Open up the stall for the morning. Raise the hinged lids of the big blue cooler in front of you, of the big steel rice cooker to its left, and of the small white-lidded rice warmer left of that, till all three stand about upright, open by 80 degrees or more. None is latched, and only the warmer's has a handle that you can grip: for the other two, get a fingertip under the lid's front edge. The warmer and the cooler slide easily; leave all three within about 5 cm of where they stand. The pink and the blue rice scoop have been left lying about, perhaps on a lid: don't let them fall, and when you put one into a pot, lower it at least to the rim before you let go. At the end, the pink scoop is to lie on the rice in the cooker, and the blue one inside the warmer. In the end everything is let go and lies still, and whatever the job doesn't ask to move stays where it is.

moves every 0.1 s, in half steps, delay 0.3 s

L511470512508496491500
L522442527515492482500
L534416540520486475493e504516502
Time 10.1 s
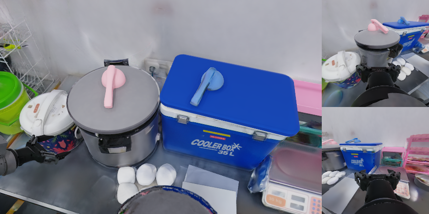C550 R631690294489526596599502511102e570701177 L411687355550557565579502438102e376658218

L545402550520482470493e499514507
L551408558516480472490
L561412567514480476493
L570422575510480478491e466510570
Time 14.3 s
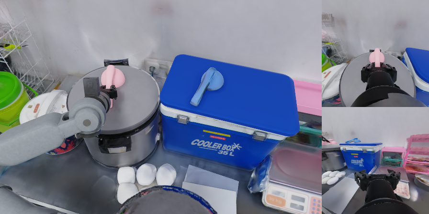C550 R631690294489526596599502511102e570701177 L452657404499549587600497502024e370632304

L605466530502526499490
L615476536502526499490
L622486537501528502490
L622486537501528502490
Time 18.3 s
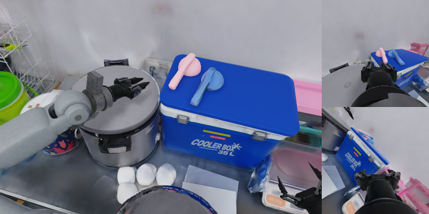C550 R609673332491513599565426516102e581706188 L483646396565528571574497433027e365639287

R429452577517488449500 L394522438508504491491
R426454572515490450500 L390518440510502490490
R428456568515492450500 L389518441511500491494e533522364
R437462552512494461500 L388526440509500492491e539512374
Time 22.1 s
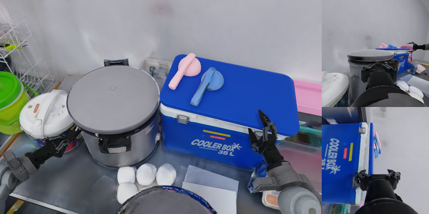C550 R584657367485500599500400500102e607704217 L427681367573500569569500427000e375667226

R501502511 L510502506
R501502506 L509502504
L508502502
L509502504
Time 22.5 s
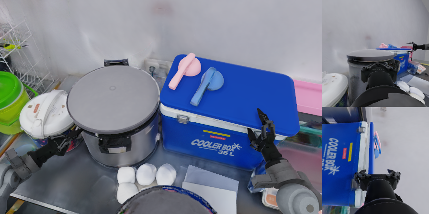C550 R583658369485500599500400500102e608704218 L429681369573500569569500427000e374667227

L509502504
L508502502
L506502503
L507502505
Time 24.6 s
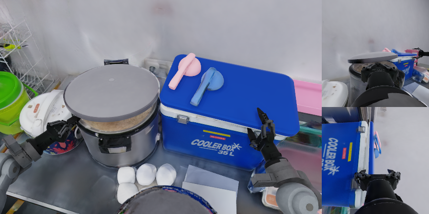C550 R584658369485500599501400500102e608704219 L431659377566497575575497434000e372667231

L499370556511488496500
L496380562511488496500
L495384567512488498500
L493392577511488496500
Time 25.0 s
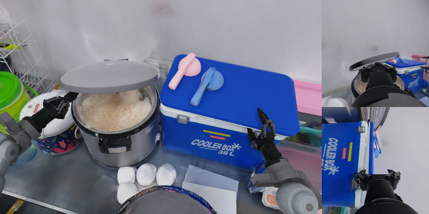C550 R584658369485500599501400500102e608704219 L431637388560492580580498440000e368666242

L492398583511488496500
L490408588510488497500
L486412593510488497500
L486422600510486497500
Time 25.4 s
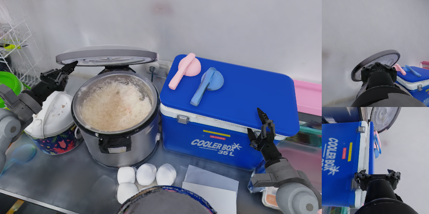C550 R584658369485500599501400500102e608704219 L431616405552486585585499448000e364658261

L481430605509486495500
L480442610509486495500
L477450614507486496500
L477464617505484497500
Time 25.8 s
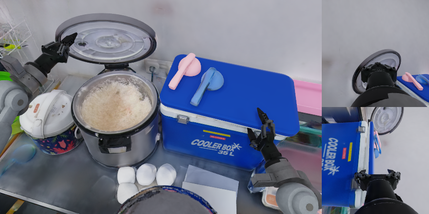C550 R584658369485500599501400500102e608704219 L430604423545482587589500454000e363648277

L476472620506484499500
L477486610506486499500
L476494596503488498500
L482502557502492499500
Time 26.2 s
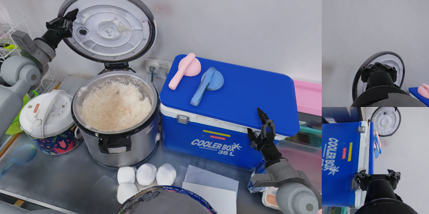C550 R584658369485500599501400500102e608704219 L428595445537476590592500462000e366636293

L484504521
L489506504
L495506503
L495506503
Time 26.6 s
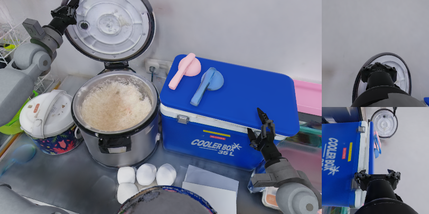C550 R584658369485500599501400500102e608704219 L426594457533474591594500466000e370629303

L495506503
L495504503
L497504502
hold
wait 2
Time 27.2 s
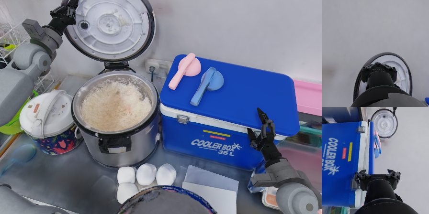C550 R584658369485500599501400500102e608704219 L425594457532474591594500466000e369630301

hold
L487510466
L475520431
L512526420494504501514
L565526424489508504509
L612526438483510507519
L628530455479510507513
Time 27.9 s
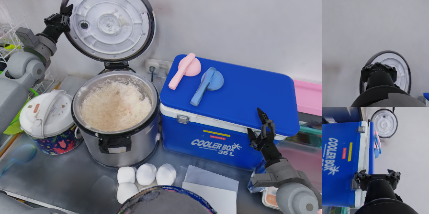C550 R584658369485500599501400500102e608704219 L420601448531477592595500468002e366634296

L643530460478514510522
L638532459477512513516
L632534457477510513523
L636532455479512512516
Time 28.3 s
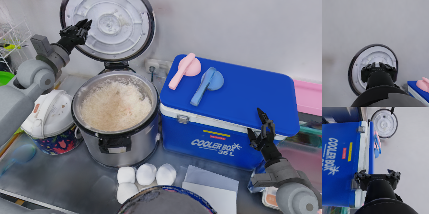C550 R584658369485500599501400500102e608704219 L442610439537494593593499463024e366635295

L630534454479512512523
L627536453479510512515
L626536451479510512522
L627538448477512513515
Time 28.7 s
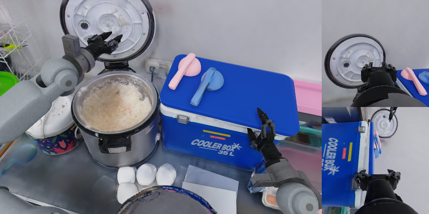C550 R584658369485500599501400500102e608704219 L467620432541514590591500458050e371627303

L622540447477512513512
L620540448479510512505
L619544446480510514500
L619544446480510514500
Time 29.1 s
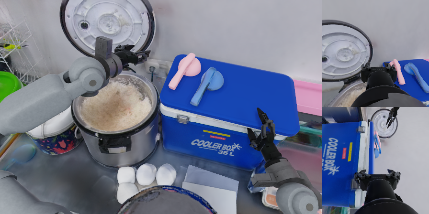C550 R584658369485500599501400500102e608704219 L490629423544533583588500453072e380618314

L597534456483508510500e567438538
L580526463486508508500e560444525
L540508482493504504500
L515496494
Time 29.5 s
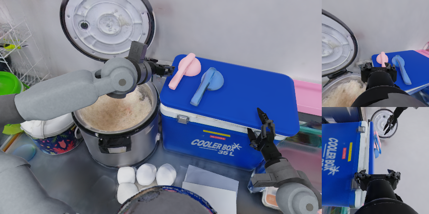C550 R584658369485500599501400500102e608704219 L513640412546550574585500448074e391608323

L503492501
L505494497
L504496495
L506496494
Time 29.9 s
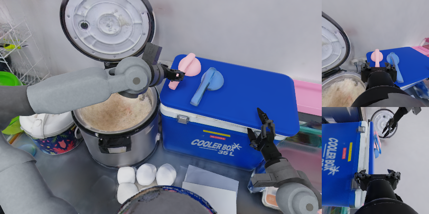C550 R584658369485500599501400500102e608704219 L517641411545553572585500447074e397603326

L504496495
L505496497
L503498498
hold
hold
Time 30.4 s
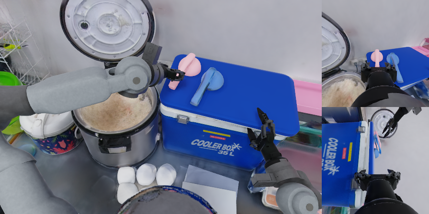C550 R584658369485500599501400500102e608704219 L518641410546553572585500447074e397603326

hold
L512520516502500499492
L523542533503500498492
L527558544502498499486
L525554548500498500491
L523540544500500500489
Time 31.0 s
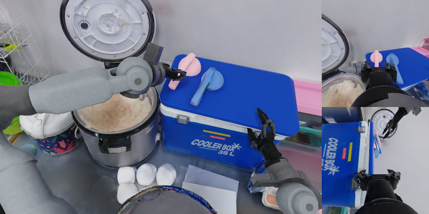C550 R584658369485500599501400500102e608704219 L521644413547551572584500446068e399603328

L518534543500498500494
L509520527500498500469e522494510
L501510511498498501472e510492501
L496500505500498500480
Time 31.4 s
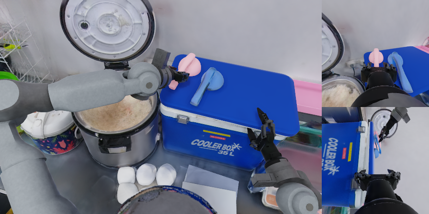C550 R584658369485500599501400500102e608704219 L526652421547550573584500446055e405605332

L499500503500500500495
hold
hold
hold
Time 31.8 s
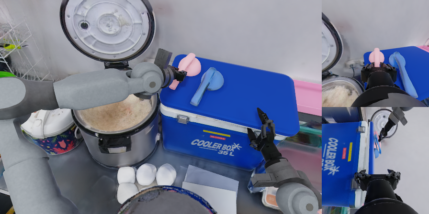C550 R584658369485500599501400500102e608704219 L526653422546551573584500446028e407604333

L498502501500500500472
L498502501500500500472
L498502501500500500477
L498502501500500500477
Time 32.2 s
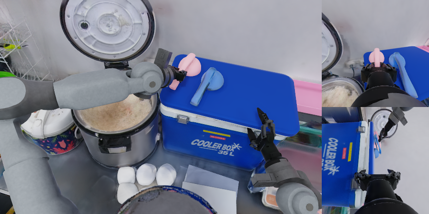C550 R584658369485500599501400500102e608704219 L526653422546550573584500446024e407604333

L499502498500500500477
L499502498
L500502500
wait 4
L500466500
L500434500
L460426498499492498490
L417442496499484498490
L385472492496480498490
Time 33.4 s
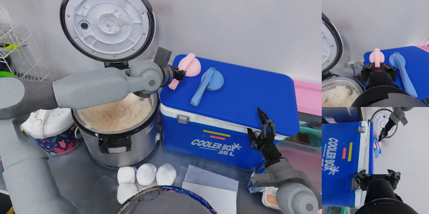C550 R584658369485500599501400500102e608704219 L526649422546552572584500446024e405604332

L379488481495480498490
L373504475493476499490e432510445
L379508470493476499490e438510443
L381518464491476500490
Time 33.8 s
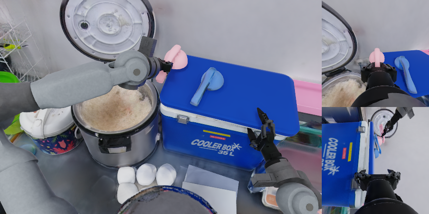C550 R584658369485500599501400500102e608704219 L504643421536554576591497459024e395604324

L383526463489474501490
L386532461490476503490
L388534460490476503490
L389540459489476501490
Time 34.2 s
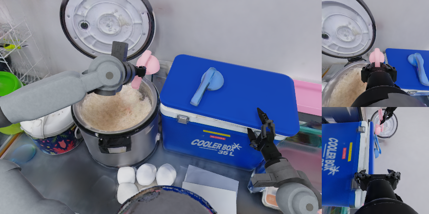C550 R584658369485500599501400500102e608704219 L478648415521560577597496477024e382609314

L396542463489478501490
L439570477494488501490
L484594493
L503616494
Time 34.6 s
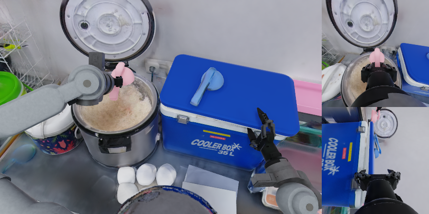C550 R584658369485500599501400500102e608704219 L454657407506567574600497495024e374617306

L502612496
L502598496
L502582496
L501578490
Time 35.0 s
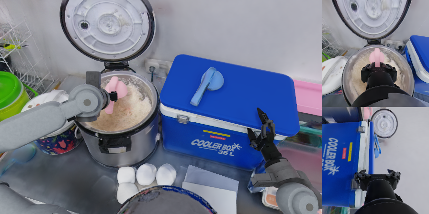C550 R584658369485500599501400500102e608704219 L452678407504567574600497497024e371624303

L501566490
L503536494
L508516493
L509506495499502498529
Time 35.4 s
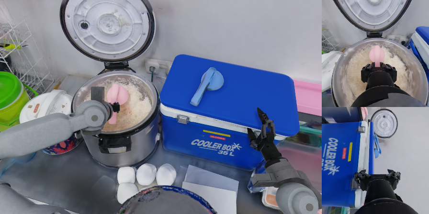C550 R584658369485500599501400500102e608704219 L451692407504566575600497498024e371626304

L509506495499502498529
L507502496499502498525
L503496501500500500508
L501496502
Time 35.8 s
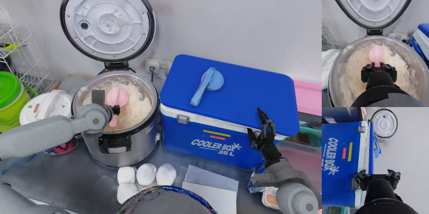C550 R584658369485500599501400500102e608704219 L452694406504567574600497497044e371626304

L501494502
L501496502
hold
hold
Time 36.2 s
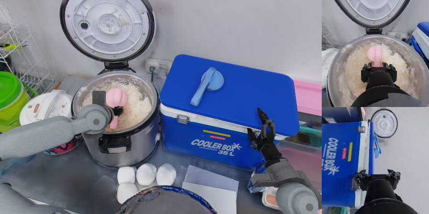C550 R584658369485500599501400500102e608704219 L452694406505567574600497497051e371626304

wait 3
L499470482
L496440465
L502404467
L502388471
L491394492493500499500
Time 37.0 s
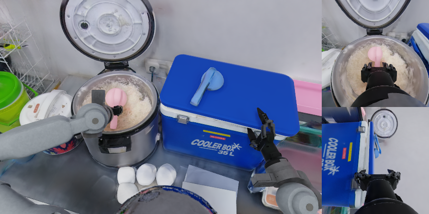C550 R584658369485500599501400500102e608704219 L451688403504568574600497497051e370626303

L481412506479500500500
L435456532469500502508
L398492547463500503508
L366514539474496503511
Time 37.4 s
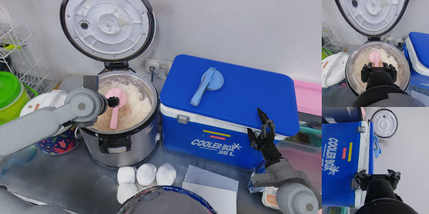C550 R584658369485500599501400500102e608704219 L451669398505574567600497496051e370622300

L332508529484496504507e591218381
L273498514498490504509e564284353
L232484498508486502506e528366339
L233484475519486501509e487448331
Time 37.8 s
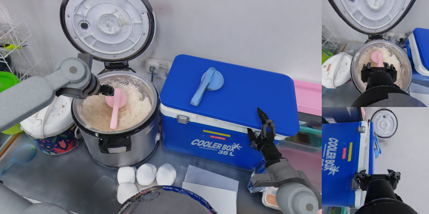C550 R584658369485500599501400500102e608704219 L444671404508584554599497489063e374604295

L268498457524490498506e470498342
L331530446528496496505e476516369
L377550446529500498500
L401570443529502498500
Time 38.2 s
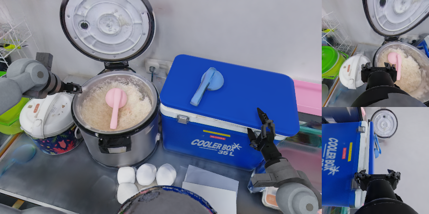C550 R584658369485500599501400500102e608704219 L401668404503576564600500495072e377587272

L408582444528500496500
L427580449521500497500
L440568456518500499500
L470538476511500499500
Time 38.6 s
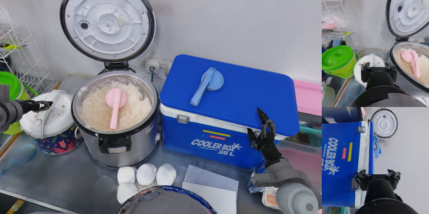C550 R584658369485500599501400500102e608704219 L378678394505559581600500494074e374591254

L491520489e501498506
L504500502e502494508
L502504499
hold
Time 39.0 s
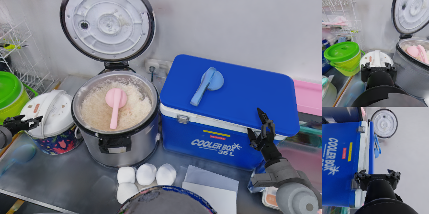C550 R584658369485500599501400500102e608704219 L371686389505552585600500494074e373593250

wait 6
L504518523500500500493
L506538547500500500493
L507542553499500498489
L502536547500498500493
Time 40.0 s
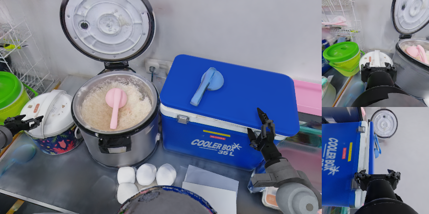C550 R584658369485500599501400500102e608704219 L371688390505552585600500494073e372595253

L497532539501498502490
L503530533500500500493
L497514520500500500467
L498502508500500500470
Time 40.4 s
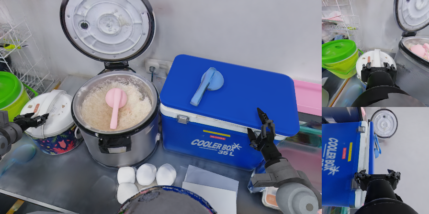C550 R584658369485500599501400500102e608704219 L372697400505553585600500494061e368601261

L499498503500500500480
L501500502500500500495
L501500502500500500494
L501500502500500500494
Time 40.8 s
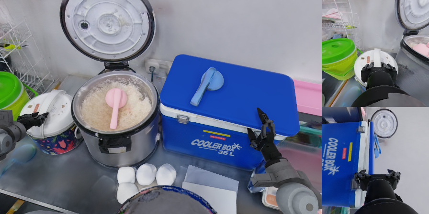C550 R584658369485500599501400500102e608704219 L372699402505552585600500494034e367604264

L501500502500500500467
hold
hold
hold
hold
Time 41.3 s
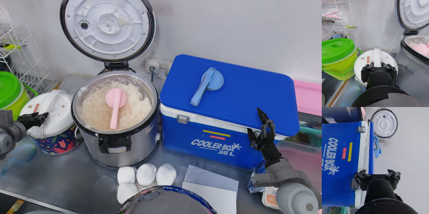C550 R584658369485500599501400500102e608704219 L372699402505553585600500494034e367603264

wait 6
L502484508490500503490
L504470516480500505490
L504452528476500507490
L506440535478500506490
L507440540478500506490
L506442543478500506490
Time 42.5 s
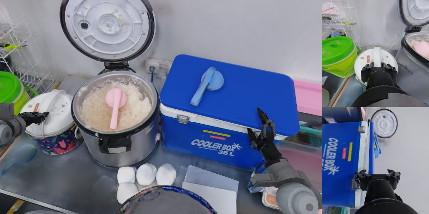C550 R584658369485500599501400500102e608704219 L372697403503565576600502494034e367603266

L508444546478500506490e514486570
L507446549478500506490e555418593
L508448551478502506490
L508450551476502507490
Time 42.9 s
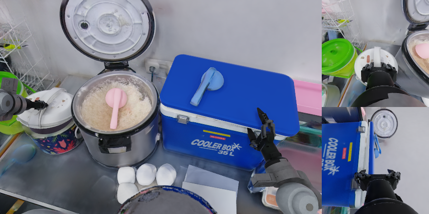C550 R584658369485500599501400500102e608704219 L373689408500579561600505494034e371600277

L507456549478500506490e660392632
L506460547481500506490e672426632
L499474535491500505490
L496482521
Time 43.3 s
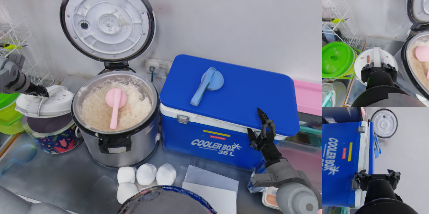C550 R584658369485500599501400500102e608704219 L375682415498590544600506492034e389583297

L496490509504500502525
L497492506504500502525
L498492505501500502522
L500496500500500500507
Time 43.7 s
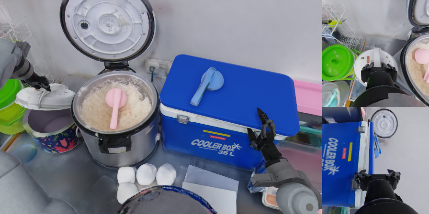C550 R584658369485500599501400500102e608704219 L376680419496592540599508492035e405576310

hold
hold
hold
hold
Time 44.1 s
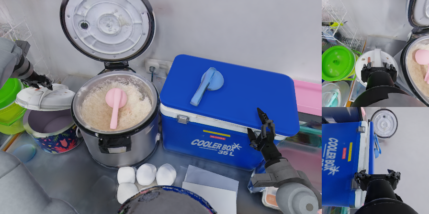C550 R584658369485500599501400500102e608704219 L376679419496591541599508492057e405576309

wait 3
L497484483511504496500
L495466466522510490500
L489458440530512483500e464466396
L492458426533514481500e461472379
L481470405535510485500
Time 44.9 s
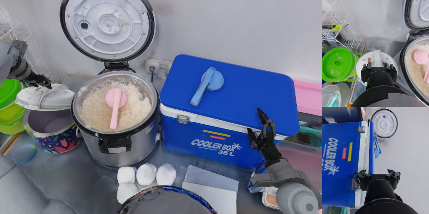C550 R584658369485500599501400500102e608704219 L374674417499587549599507489057e402573300

L482488395539508484500
L482524388538506485500
L485542393537506488500
L489576416533506488500
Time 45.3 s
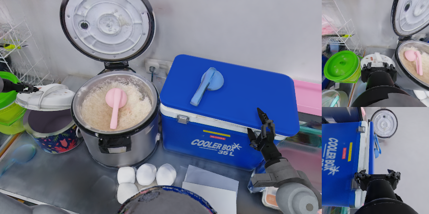C550 R584658369485500599501400500102e608704219 L369665401512569571598502482057e393571276

L491600440528504489500
L504600491520504491500
L510582534515502494500
L513540564511500496500
